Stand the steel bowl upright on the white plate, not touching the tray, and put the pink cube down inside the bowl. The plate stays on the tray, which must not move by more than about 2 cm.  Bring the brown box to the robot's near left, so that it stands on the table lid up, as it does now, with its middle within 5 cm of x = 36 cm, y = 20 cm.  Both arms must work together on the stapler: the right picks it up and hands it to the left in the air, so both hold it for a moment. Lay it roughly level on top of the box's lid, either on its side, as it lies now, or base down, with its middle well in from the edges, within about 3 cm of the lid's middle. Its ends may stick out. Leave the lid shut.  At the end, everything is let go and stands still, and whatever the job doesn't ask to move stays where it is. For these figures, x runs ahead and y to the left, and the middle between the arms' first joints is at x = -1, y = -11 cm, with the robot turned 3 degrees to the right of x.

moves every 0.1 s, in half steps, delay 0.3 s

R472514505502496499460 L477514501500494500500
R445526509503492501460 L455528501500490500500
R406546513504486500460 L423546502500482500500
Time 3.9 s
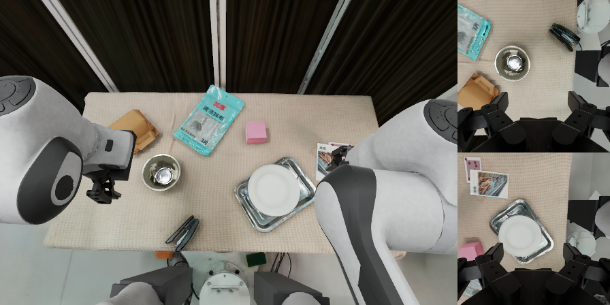C569 R561645282498600500494500400085e553562164 L436646289501600500496500400085e429562172

R377564516505482502468 L400564503501478502500
R354580517505480502477 L380582500499474503500
R340590520503478503486 L371592499499474503500
R334594520503476501500 L373592499499474503500
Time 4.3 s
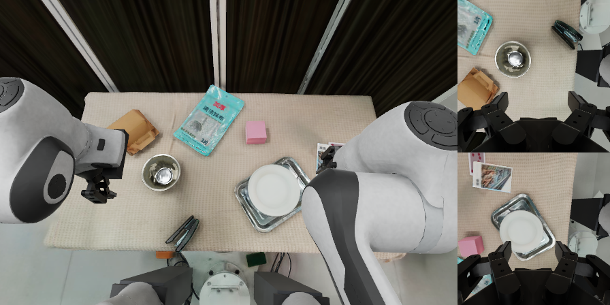C569 R554647284498600503499503400059e554562165 L430648290502600500501500400085e429562173

R333596523503476501500 L379588498499476503500
R333598523503478503500 L394576499499480503500
R332598526503478503500 L408568500499484503500
R332596526501478504500 L439548498499490503500
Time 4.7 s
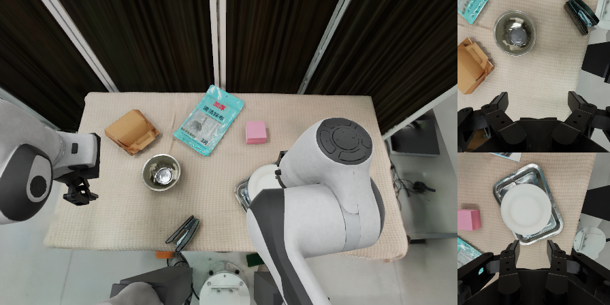C569 R529658288498600507514507401040e555559173 L410660291502600501519501402085e431559179

R329594529501478504500 L465532499
R324594533500476504500 L484518498
R323594536501476502500 L490510497
R323598537501476502500 L490506497
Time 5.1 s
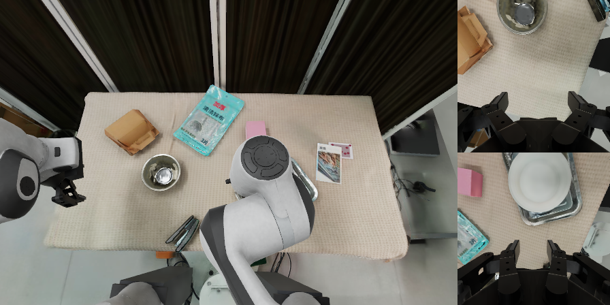C569 R508669290497599511526511404040e552555186 L400667291502600501526501404085e431557185

R321600536501476502500 L492506497
R327602536500478504500 L492506497
R333602534498482505500 L494508496
R354598532498486505500 L497506497
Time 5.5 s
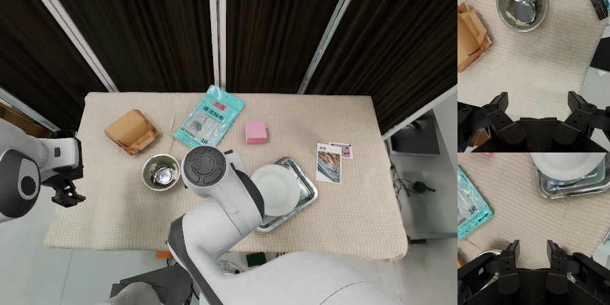C569 R485680293495599514539515409040e545555206 L400668291501600501527501404085e431556186

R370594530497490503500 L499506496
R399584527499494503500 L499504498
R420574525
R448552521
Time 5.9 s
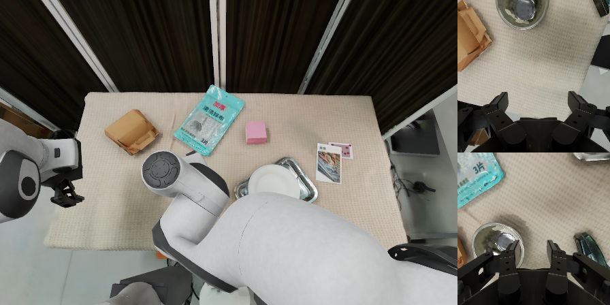C569 R463691296493599515548517414040e538560228 L399668291501600501526501403085e431556187

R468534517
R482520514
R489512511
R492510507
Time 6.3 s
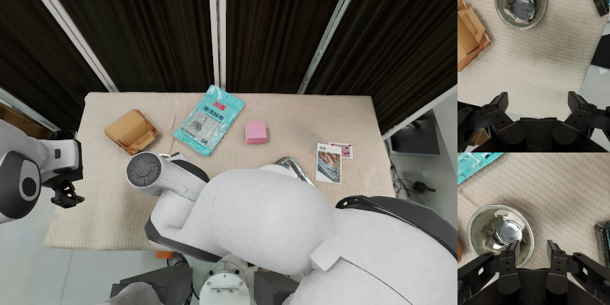C569 R452700298492599514550516415040e532567239 L399669291501600501526501403085e431556187

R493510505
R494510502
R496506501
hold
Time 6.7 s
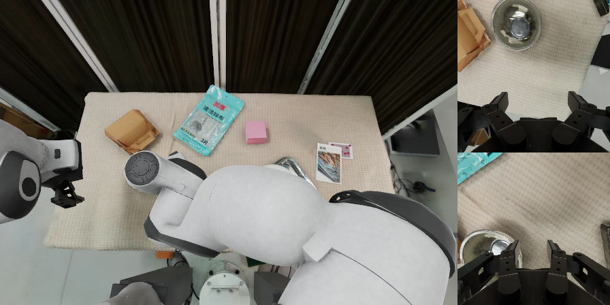C569 R451701299492599514549517415040e531568240 L399669291501600501526501403085e431556187

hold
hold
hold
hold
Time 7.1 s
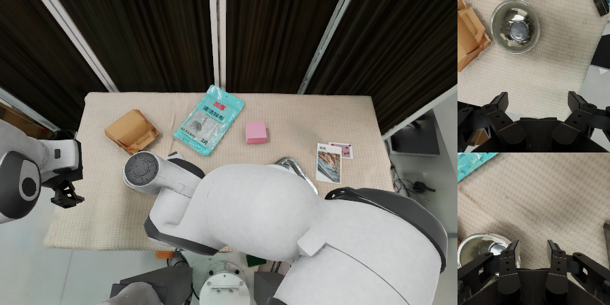C569 R450702299492599514549517415040e530569241 L399669291501600501526501403085e431556187

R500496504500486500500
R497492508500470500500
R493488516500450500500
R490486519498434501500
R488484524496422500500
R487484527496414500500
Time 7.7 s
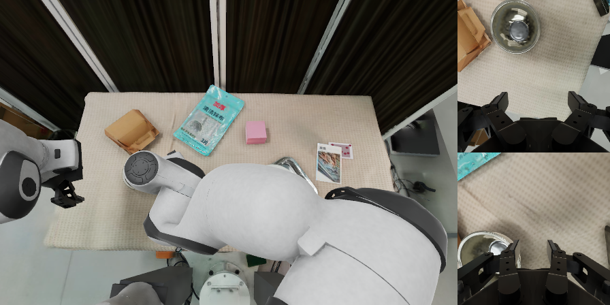C569 R450702300491599515555517418040e530569242 L399669291501600501526501403085e431556187

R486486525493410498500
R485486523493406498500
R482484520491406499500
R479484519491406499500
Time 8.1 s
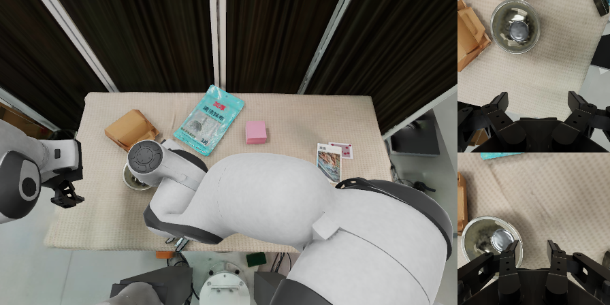C569 R448699306486598512584518449040e534571246 L399669291501600501526501403085e431556187

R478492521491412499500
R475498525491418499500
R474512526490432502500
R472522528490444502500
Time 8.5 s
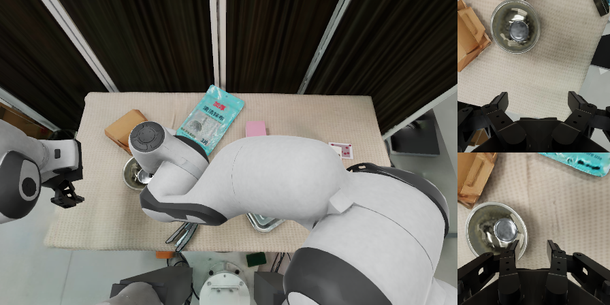C569 R446697310485599506598516486041e538573251 L399669291501600501526501403085e431556187

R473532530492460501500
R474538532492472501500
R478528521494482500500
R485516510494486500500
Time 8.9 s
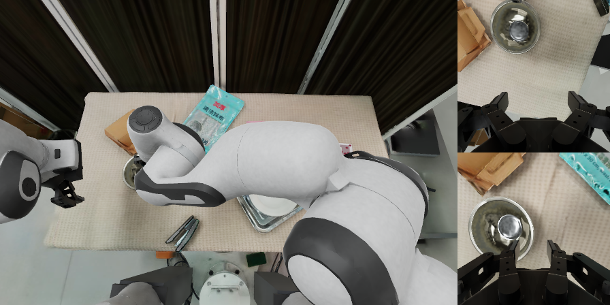C569 R443698315484599500598515516041e539579258 L399669291501600501526501403085e431556187

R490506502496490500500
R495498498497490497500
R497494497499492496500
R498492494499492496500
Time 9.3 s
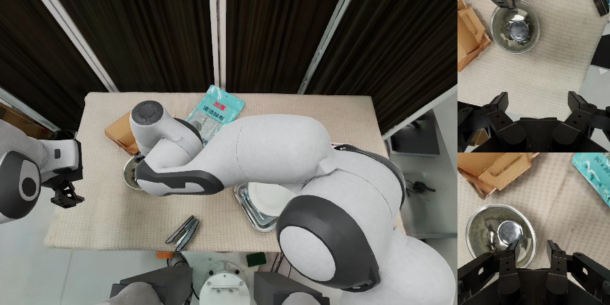C569 R441703319483599497596517522041e538585263 L399669291501600501526501403085e431556187

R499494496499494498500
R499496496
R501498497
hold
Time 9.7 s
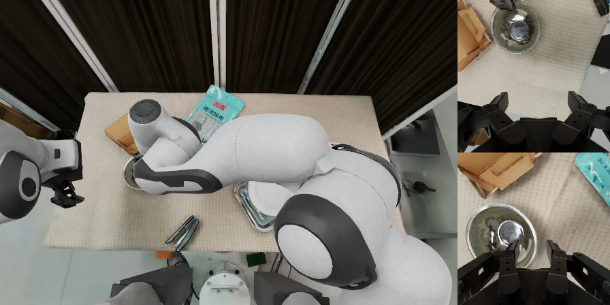C569 R440703319484599497596516524041e538586263 L399668291501600501526501403085e431556187

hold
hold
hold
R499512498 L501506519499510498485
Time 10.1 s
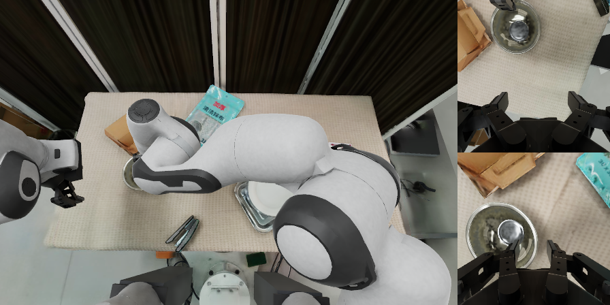C569 R440702319485599496595516526041e538586263 L399668291501600501526501403085e431556187

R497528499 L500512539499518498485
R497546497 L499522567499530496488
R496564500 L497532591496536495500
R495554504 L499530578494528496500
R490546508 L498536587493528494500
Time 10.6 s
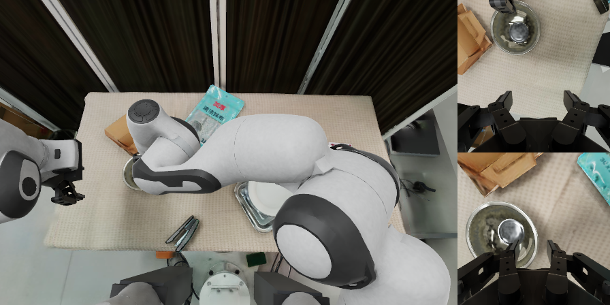C569 R440703318485599495595516526041e537586264 L399669292501600502520502402071e430556188

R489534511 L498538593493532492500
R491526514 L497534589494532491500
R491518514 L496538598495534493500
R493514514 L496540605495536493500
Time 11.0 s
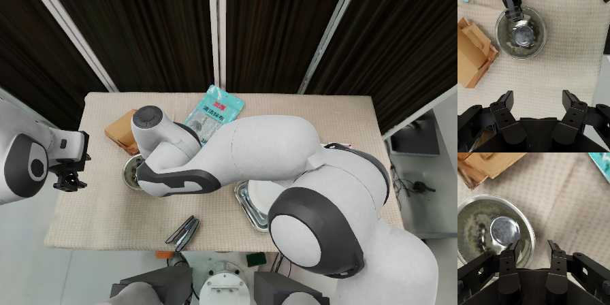C569 R441710316485599493595516526041e537589266 L398672301502600501504501400070e427554200

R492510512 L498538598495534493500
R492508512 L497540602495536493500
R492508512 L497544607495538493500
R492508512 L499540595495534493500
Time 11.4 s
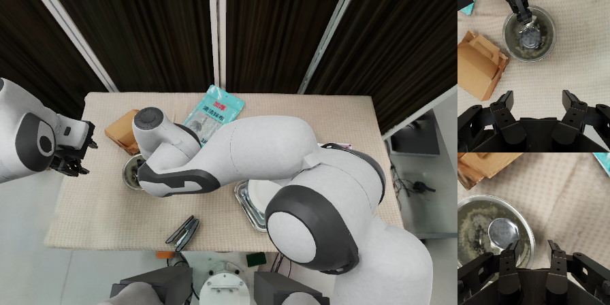C569 R440712317485599493595516526041e536591266 L398675312504600499486500401070e425554214

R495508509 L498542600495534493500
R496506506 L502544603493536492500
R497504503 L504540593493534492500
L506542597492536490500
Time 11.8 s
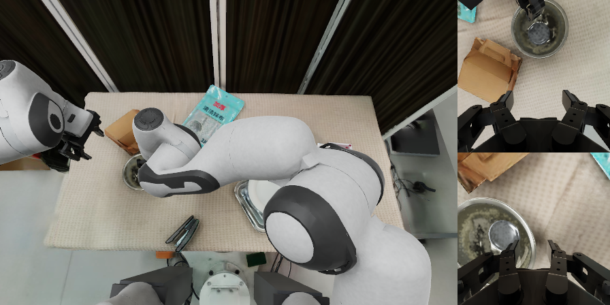C569 R440713318485599495595516526041e535591266 L397679325506600498468500405070e425556228

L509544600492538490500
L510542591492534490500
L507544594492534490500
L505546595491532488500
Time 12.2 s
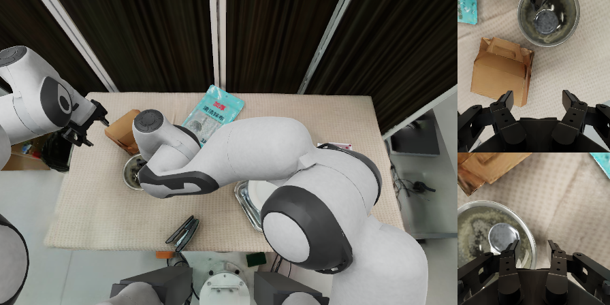C569 R439713318484599496595516525041e535591267 L395683337506600497451500413070e425561241

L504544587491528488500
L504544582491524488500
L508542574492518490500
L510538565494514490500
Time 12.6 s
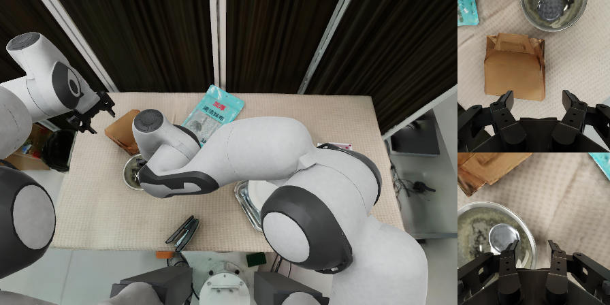C569 R439713318484599496595516525041e535591267 L395686348506600494437500423070e425567252

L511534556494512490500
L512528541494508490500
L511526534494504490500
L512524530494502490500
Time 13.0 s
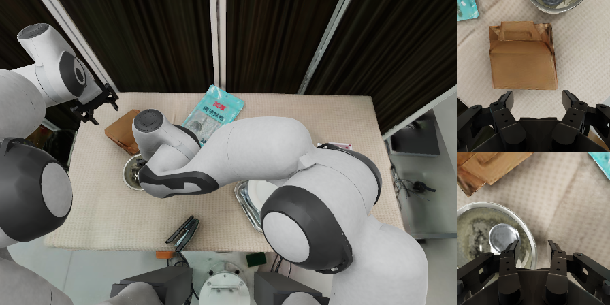C569 R439713318484599496595516525041e535591267 L394690357506600492429499429070e424573260

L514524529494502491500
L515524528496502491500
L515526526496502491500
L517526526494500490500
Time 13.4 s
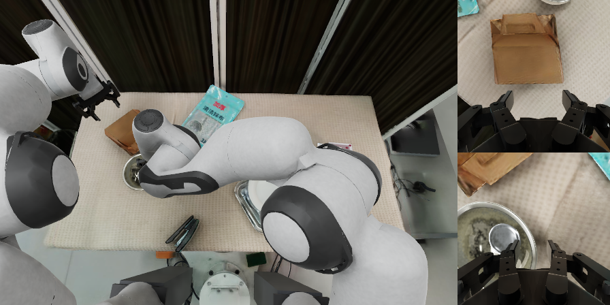C569 R439713318484599496595516525041e535591267 L394692361506599491427499432070e423577264

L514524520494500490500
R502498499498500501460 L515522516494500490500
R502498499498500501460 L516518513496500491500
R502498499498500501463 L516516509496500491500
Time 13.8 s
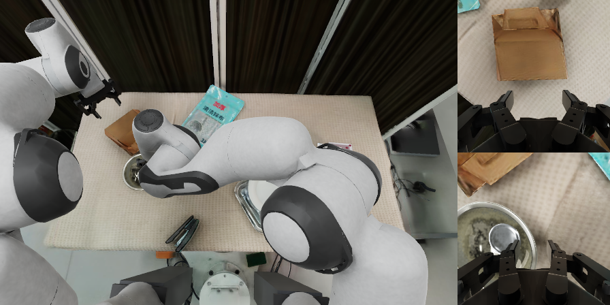C569 R439713318484599496595516525041e535591267 L394693364506599491426499432070e423578266

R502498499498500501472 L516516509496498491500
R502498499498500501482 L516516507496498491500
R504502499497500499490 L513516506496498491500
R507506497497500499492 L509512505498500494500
